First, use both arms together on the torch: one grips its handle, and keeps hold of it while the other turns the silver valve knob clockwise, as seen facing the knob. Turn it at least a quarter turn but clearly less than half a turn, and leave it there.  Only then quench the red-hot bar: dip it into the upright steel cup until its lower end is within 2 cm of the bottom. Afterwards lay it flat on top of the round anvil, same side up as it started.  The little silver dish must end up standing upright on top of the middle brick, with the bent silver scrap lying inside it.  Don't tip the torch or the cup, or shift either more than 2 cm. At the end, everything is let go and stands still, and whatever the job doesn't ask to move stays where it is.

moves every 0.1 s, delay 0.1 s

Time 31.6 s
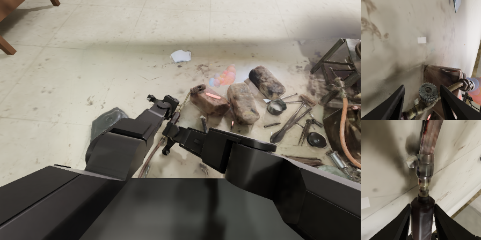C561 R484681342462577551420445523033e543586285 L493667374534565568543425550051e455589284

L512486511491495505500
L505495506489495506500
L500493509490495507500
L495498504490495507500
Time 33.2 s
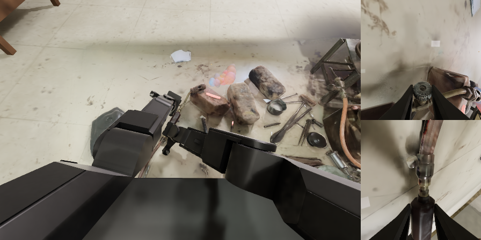C561 R484681342462577552420445523033e543586285 L494667374526575561544435562026e458588285

L496504499512507495490
L499501500510506496490
L501500499507505497504
L500500500503503499526
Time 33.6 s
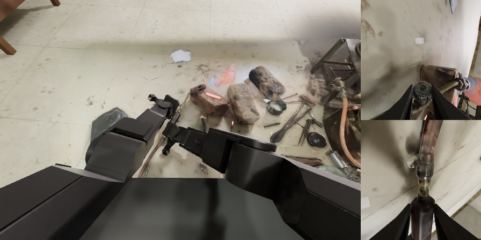C561 R483679337462577552420445523033e541584280 L493664369537560571541421546026e453587279

L498501500500502500526
L498501501500501501517
L496500502
L497500501
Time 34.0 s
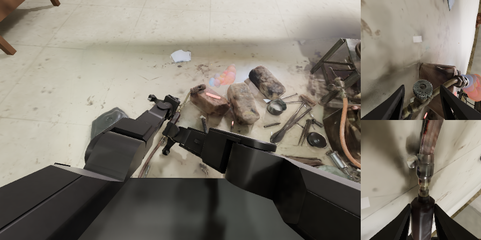C561 R484681342462577551420445523033e543586285 L494667374539559571541420544050e454589284

L497500502
L498500501
L502494505497498502500
L508490507493496504500
